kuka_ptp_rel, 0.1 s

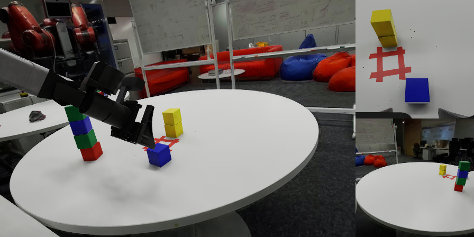R joints -25 101 62 -3 -14 -12, 421 -159 83, 75 -9 -65, -12 -99 0, 74. Camera 45 -583 328, 75 57 -32, 55 -82 -16

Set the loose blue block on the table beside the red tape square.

PTP_REL {A1 -0.01, A2 0.05, A3 -0.07, A4 0.10, A5 0.01, A6 0.00}
GRIP(73.7)
